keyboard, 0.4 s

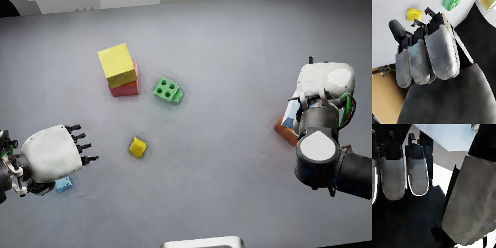R 241 845 254, -25 96 9, -35 0 -94, 55, tips 38 114 70, 42 33 77, 26 76 4, 40 74 -8, 53 73 -26. L -235 912 154, 29 88 -38, 84 -5 54, 62, tips 34 -117 73, 34 -30 77, 20 -73 12, 33 -72 -2, 47 -71 -15. Camera 974, 0 96 26, 100 0 0

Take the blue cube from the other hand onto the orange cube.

R> x17 L> a11 f6 s7 i2 e2 j3 x4
